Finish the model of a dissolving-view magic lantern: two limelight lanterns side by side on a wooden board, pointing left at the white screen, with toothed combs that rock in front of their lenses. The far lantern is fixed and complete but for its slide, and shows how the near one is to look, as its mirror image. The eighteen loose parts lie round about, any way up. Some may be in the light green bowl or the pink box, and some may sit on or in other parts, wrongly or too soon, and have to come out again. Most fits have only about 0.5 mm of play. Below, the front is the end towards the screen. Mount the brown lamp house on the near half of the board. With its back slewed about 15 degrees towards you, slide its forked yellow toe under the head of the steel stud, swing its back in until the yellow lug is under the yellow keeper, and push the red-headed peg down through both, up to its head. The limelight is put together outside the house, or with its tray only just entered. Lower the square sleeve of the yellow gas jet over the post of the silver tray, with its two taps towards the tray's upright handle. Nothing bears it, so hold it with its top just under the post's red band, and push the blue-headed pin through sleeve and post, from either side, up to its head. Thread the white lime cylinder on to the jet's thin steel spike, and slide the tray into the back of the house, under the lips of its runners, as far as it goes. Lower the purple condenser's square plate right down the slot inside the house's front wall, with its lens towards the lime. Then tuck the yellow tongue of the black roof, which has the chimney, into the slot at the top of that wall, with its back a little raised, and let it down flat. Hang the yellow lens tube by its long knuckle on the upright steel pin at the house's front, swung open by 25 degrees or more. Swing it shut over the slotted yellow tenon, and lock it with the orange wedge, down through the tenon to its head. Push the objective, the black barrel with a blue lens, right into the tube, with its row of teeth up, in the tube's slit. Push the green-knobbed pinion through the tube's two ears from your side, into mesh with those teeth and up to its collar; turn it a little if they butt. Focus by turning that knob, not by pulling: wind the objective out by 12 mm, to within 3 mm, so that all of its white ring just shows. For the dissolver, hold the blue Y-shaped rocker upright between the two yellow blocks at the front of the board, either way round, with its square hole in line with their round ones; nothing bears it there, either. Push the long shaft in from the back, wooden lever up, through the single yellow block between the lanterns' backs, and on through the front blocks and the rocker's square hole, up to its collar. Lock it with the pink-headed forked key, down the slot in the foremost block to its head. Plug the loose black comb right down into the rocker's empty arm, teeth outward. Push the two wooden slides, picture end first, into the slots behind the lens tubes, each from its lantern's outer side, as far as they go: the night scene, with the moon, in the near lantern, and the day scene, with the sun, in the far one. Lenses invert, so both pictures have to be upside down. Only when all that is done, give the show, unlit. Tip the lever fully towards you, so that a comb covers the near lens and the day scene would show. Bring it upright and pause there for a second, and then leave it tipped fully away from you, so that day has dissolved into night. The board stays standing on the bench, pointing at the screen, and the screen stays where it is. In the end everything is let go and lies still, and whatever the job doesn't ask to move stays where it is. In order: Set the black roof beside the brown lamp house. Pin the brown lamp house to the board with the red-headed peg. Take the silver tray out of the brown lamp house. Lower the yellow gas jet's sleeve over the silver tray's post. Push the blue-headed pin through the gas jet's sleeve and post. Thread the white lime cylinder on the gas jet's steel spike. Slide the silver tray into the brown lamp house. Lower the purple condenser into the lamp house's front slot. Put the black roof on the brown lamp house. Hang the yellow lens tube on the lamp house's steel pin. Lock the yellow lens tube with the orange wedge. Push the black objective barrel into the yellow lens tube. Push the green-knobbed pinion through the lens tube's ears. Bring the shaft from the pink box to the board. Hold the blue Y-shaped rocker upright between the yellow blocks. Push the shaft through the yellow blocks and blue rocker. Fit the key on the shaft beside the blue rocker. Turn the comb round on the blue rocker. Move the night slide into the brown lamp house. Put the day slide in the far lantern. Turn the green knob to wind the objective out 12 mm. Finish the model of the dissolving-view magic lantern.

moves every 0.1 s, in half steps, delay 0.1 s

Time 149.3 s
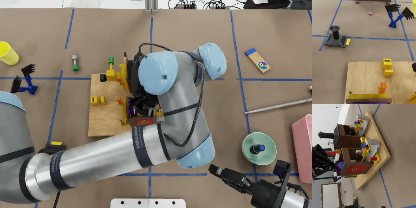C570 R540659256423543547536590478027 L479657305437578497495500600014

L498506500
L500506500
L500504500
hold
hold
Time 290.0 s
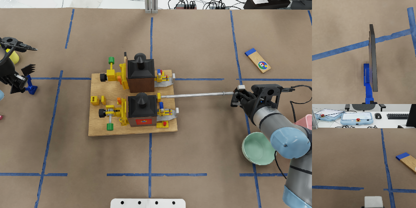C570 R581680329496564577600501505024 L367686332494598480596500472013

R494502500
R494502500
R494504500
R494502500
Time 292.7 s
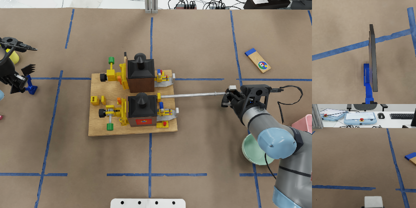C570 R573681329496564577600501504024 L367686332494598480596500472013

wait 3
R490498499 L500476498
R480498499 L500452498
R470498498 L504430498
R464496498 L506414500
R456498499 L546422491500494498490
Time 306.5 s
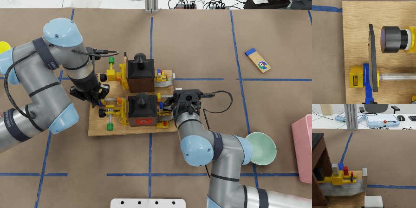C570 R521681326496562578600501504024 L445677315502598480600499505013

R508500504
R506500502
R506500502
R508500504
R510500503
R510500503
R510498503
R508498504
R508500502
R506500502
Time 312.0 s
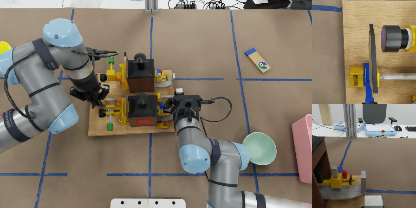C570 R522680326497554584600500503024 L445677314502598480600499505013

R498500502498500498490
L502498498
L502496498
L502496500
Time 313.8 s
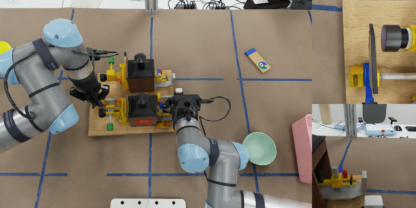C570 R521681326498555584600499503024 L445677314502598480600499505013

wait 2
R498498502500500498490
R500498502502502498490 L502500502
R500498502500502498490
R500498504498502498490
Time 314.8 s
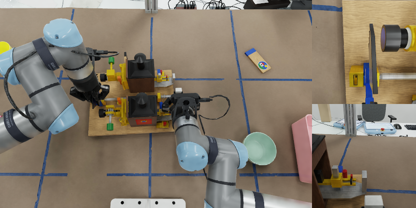C570 R521680327499557582600498503024 L445677314501598480600500505013

R500500502502500500490
R500500500508500500490
R500500498512500501490
R500500498516500501490
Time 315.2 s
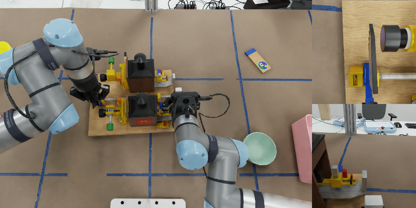C570 R521680327499557582600497503024 L445677314502598480600499505013

R502500496516500501490
R502500498516500501490
R502500498514500501490
R502500498514500501490
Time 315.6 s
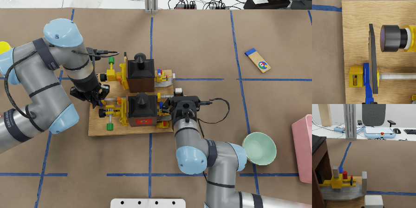C570 R521681326499552585600498503024 L445677314502598480600499505013

R502500498512500501490
R502500498512500499490
R502500496512500499490
R500502496510500499490
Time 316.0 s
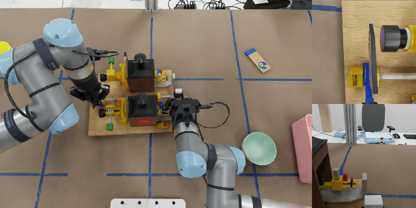C570 R521680326499547588600498502024 L445677314502598480600499505013

R500502498508500500490
hold
R500502500500500500490
R500500502494500498490
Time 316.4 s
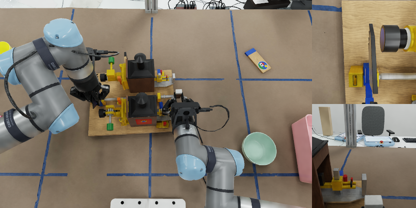C570 R521680326499544590600498502024 L445677314502598480600499505013

R500500502490500499490
R500500504486500499490
R500500502488500499490
R500500502490500499490
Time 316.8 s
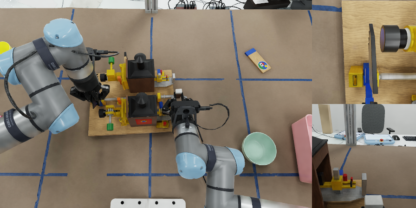C570 R521680326499547588600498502024 L445677314502598480600499505013

R500500500494500500490
hold
hold
hold
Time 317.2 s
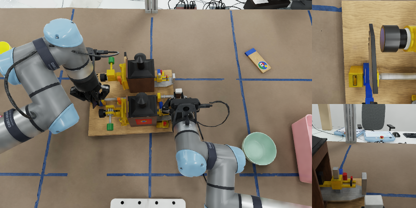C570 R521680326499549587600498502024 L445677314502598480600499505013

hold
R504500502500500498514
R508500504502502498505
R508500504492500498510
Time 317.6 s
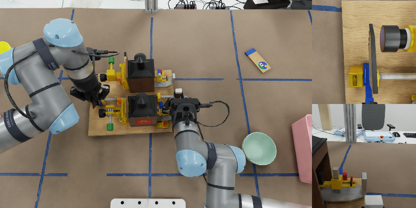C570 R521680326499549587600498502024 L445677314502598480600499505013

R506500504482500499510
R506500504468500500508
R502498506456498501500
R500498506450498501500
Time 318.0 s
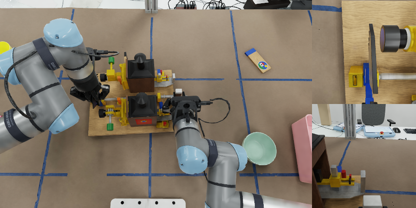C570 R522681326499555584600497503033 L445677314502598480600499505013

R498496504448498501500
R498494502460498502500
R498494502472498502500
R498492502484500501500
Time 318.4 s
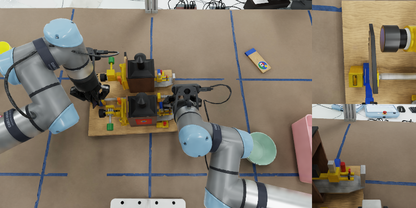C570 R522682327499569572600498504034 L445677314502598480600499505013

R498494502492500500500
R498494502
R498494502
R500494502
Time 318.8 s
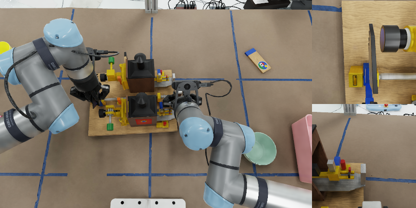C570 R522681327498574567600498504034 L445677314502598480600499505013

R500496502
hold
hold
hold
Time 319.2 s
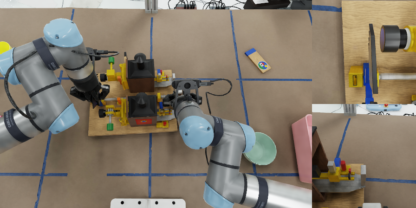C570 R522681327498574567600499504034 L445677314502598480600499505013

hold
R498500500504500502500
R496502498506500502500
R496502498506500502466
R498506496504500502466
R500506498502500500466
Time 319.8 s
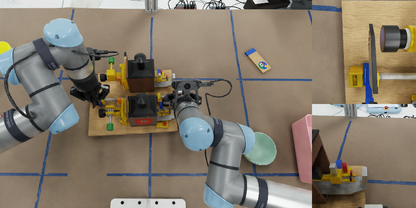C570 R521680327498573569600499504034 L445677314502598480600499505013

R502506498
R502506498500500500475
R502506498498500500475
R502506498498500500475
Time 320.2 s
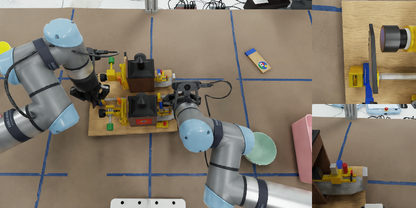C570 R521680327497572569600500504025 L445677314502598480600499505013

R502506498
R502506498
R502506498
R502506498
R502506498
R502506498
R500506498
R500506496
R496506496
R494506496
R490506497
R490506497
R488506495
R486506495
R488506495
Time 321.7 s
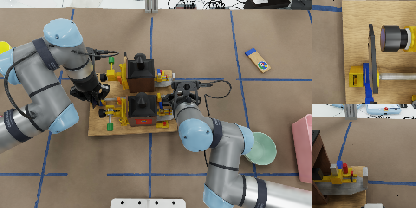C570 R521680327498572569600500504025 L445677314501598480600499505013

R490506495
R492506496
R494506496
R496506496
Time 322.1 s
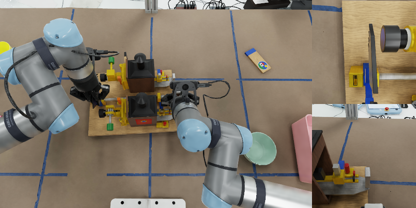C570 R520680327497572569600500504025 L445677314502598480600499505013

R496506496
R498506496
R498506496
R498506496
R498506496
R498506496
R498506496
R498506496
R498506496
R498506494
R496504496
R494504496
R492504496
R492504496
R492504496
R490504497500500500490
R490504497
R490504497
R490504497
R492504496
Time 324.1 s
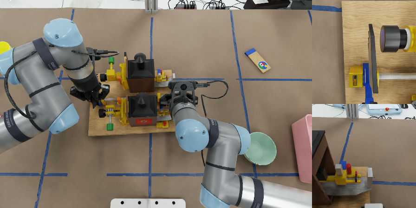C570 R519680328498572570600500504025 L445677314502598481600499505013

R492504496
R494504496
R494504496
R494504496
R494504496
R496504496
R496504496
R496504496
R496504496
R496504496
R496504496
R494504494 L498500500500500500514
R492504494 L498500500500500500514
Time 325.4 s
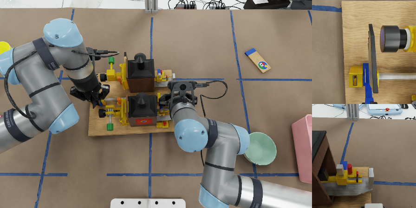C570 R518680328498572570600500504025 L445677315502598481600499505013

R492504494 L498500500500500500514
R492504494 L498500500500500500514
R496502494 L500500500500500500507
R496502494
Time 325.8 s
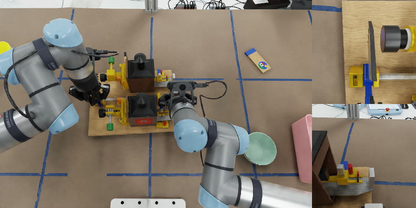C570 R518680328498572570600500504025 L445677314502598481600499505027

R496504494
R496504494
R496504494
R496504494
R496504494
R496504494
R496504494
R496504494
R496504494
R496504494
R496504494
R496502494 L500474504
R496504494 L499450510
R496504494 L497426514
R496504494 L497410516
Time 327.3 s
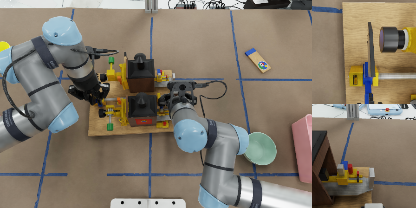C570 R518680328498572570600500504025 L445675315502598481600499505027

R496504494 L497404518
R496504494 L495402516
R496504494 L460420496505484514500
R496502494 L424438473512470527500
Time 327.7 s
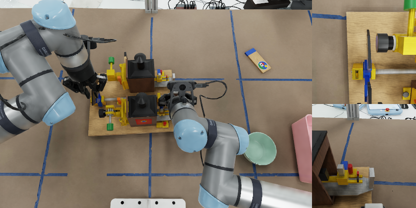C570 R518680328498572570600500504025 L445664317501598481600500505027

R496502494 L387462453518456541505
R496504494 L356478439525446551505
R496504494 L339490430529440554507
R496504494 L327496428535436556507
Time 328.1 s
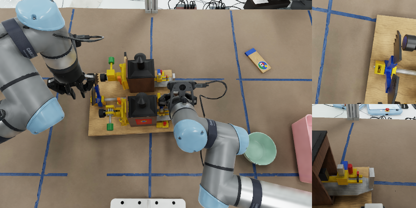C570 R518680328498572570600500504025 L433658313490599487597513521029

R494504496492500498490 L318498435539434556500
R494504498486500499490 L312498441543434555500
R494504500480500499490 L313508453547436553500
R494504500476500499490 L313518463551438553500
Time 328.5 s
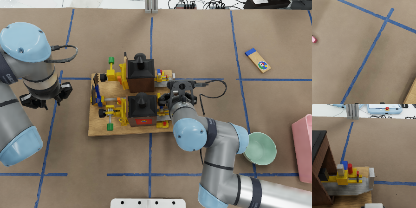C570 R518680328498572569600499503025 L415658306472596495584527546034

R494504502472500498490 L322542479553442547500
R494504502468500498490 L331564490555448543500
R494506502462500498490 L340586500554452539500
R494506504458500499490 L346602507554456537500
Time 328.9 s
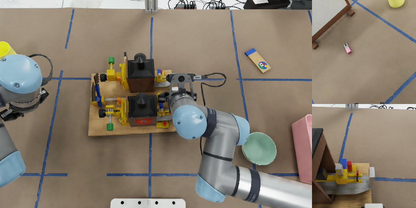C570 R518680329499580560600499503025 L390662302450586506560530574034

R494506502466500498490 L348614511554458535500
R494504500476498499490 L351620515554460535500
R494504498486498501490 L351624515554460533500
R494502496492498500490 L351626515554462533500
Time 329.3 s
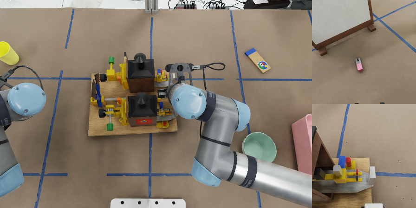C570 R518681330500587549600499503025 L372675304436575514541518589034

R494502494 L370610512546466529500
R496502494 L392592510537472524500
R496502494 L426562506525482517500
R496502494 L452538503517488511500
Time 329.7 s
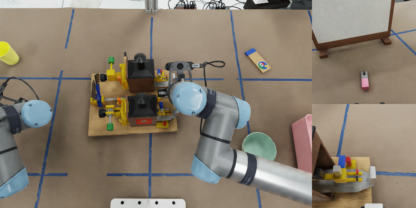C570 R518681330499588547600499504025 L358687306426565517527505596034

R496502494 L474522500508494506500
R494502494 L486512499504498504500
R494502494 L492506498
R494502494 L494504498
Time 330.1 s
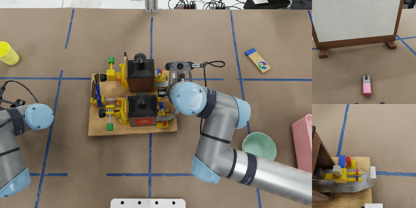C570 R518681330499588547600499504025 L353691306422561518522500597034

R496502494 L496502498
R496502494
R496502494
R494502494
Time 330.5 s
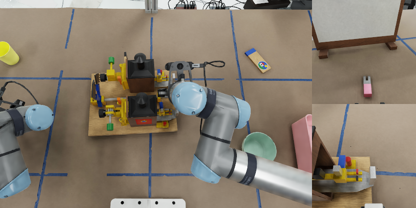C570 R518681330499588547600499504025 L352692306422560518523500597034

R494502494
R494502494
R496502494
R496502494 L478508505
R496502494 L457518511
R496502494 L439526514
R494502494 L427532516
R494502494 L435532516
R496502494 L443530513
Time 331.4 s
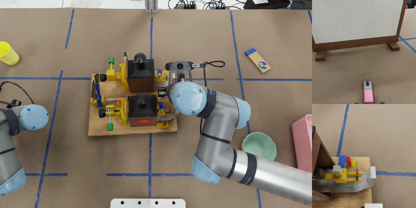C570 R518681330499588547600499504025 L346695307422560519523500597034

R496502494 L459524511
R496502494 L470518508
R496502494 L480512505
R496502494 L484508503
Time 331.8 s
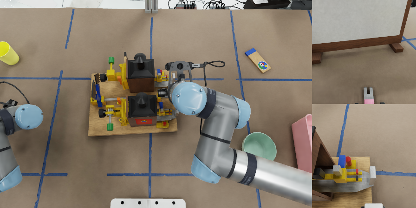C570 R518681330499588547600499504025 L341698309422560519523500597034

R494502494 L490506503
R494502494 L492504502
R494502494 L494502502500498500466
R496502494 L496500502500498500466
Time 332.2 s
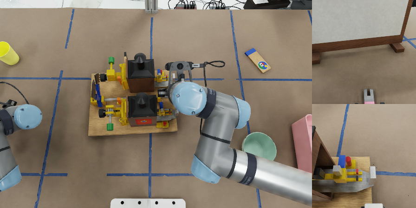C570 R518681330499588547600499504025 L340699309422560518523500597034

R496502494 L496500500500498500466
R496502494
R494502494 L500500500500500500480
R496502494 L500500500502500500485
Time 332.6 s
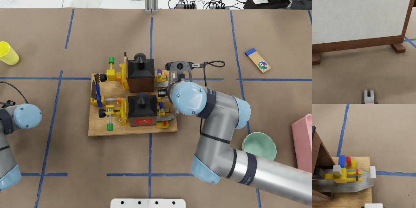C570 R518681330499588547600499504025 L339699309422560518522500598015

R496502494 L500500500502500500485
R496502494 L500500500500500500485
R494502494
R494502494
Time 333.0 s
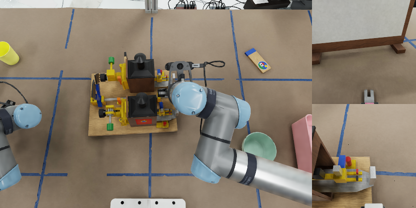C570 R518681330499588547600499504025 L339699309422560518522499598015

R494502494
R496502494
R496502494
R496502494
R496502494
R494502494 L502476500
R494502494 L502452500
R494502494 L526436504501498488490
R496502494 L551430507501498476490
R496502494 L593436514499496458490
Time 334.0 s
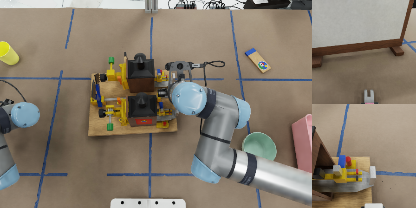C570 R518681330499588547600499504025 L340695309423561518522500598015

R496502494 L627446518499494442490
R496502494 L652454521500494430490
R494502494 L666458524499494424490
R494502494 L680460525499494418490
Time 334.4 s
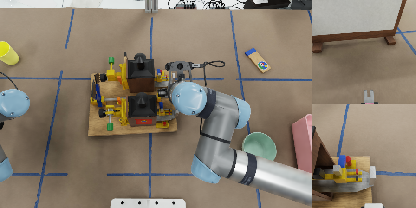C570 R518681330499588547600499504025 L351689310434574516520496598015

R494502494 L690458527497492416490
R496502494 L694458526495492414490
R496502494 L694456526495490414490
R496502494 L694454526493490412490
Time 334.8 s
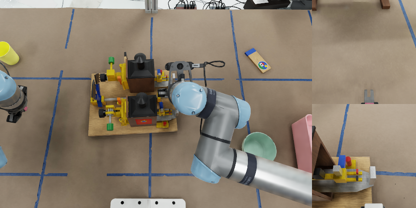C570 R518681330499588547600499504025 L375684313467593513513491599015

R496502494 L694454526491490412490
R494502494 L690456527489490415490
R494502494 L688454525487490415490
R494502494 L686454525487490415490
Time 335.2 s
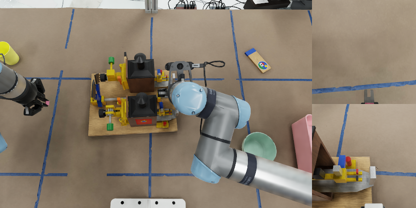C570 R518681330499588547600499504025 L396680316498600510506491599015

R496502494 L684454525485490415490
R496502494 L680456523485490417490
R496502494 L676458523485492419490
R496502494 L641480518488494437490
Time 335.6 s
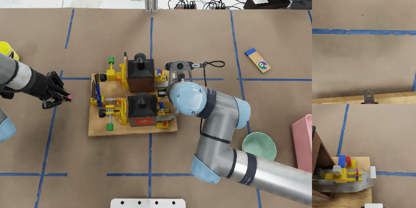C570 R518681330499588547600499504025 L419675319533594505499495600015

R494502494 L609502511491496452490
R494502494 L568510506494498470490
R494502494 L540512502497498484490
R496502494 L522508501498498492490
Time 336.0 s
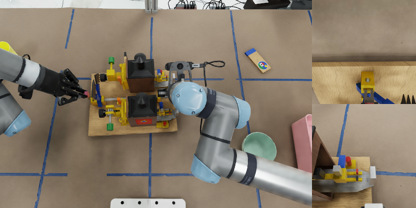C570 R518681330499588547600499504025 L436673322557582502496500600015

R496502494 L512504501
R496502494 L506502502
R496502494 L504500502
R494502494
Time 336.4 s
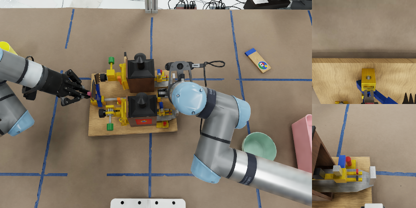C570 R518681330499588547600499504025 L438674322558581502495501600015

R494502494
R494502494
R496502494
R496502494
R496502494
R494502494
R494502494 L500502498
R494502494 L500504498
R496502494 L500506498
R496502494 L500508498
R496502494 L500510498
R496502494 L498510500
R494502494 L498510500500500498490
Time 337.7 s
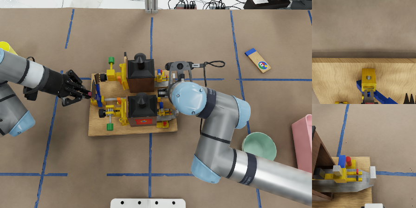C570 R518681330499588547600499504025 L438675322559581502495501600015

R494502494 L498510500
R494502494 L500508500
R496502494 L500508500
R496502494 L502508500
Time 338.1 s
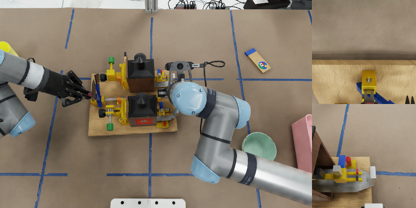C570 R518681330499588547600499504025 L438676322559581502495501600015

R496502494 L500508500
R496502494 L500508500
R496502494 L502506500
R494502494 L502506500
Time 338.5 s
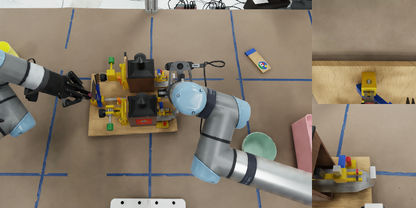C570 R518681330499588547600499504025 L438677322559581502495501600015

R494502494
R494502494
R496502494
R496502494
R496502494
R496502494
R494502494
R494502494
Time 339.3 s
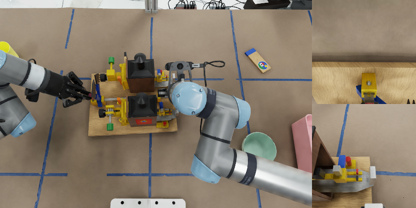C570 R518681330499588547600499504025 L438678322559581502495502600015

R494502494
R496502494
R496502494
R496502494
R496502494 L500502500
R494502494 L500506500
R494502494 L500508500
R496502494 L500508500
R496502494 L500510500
R496502494 L500510500
R496502494 L500510500
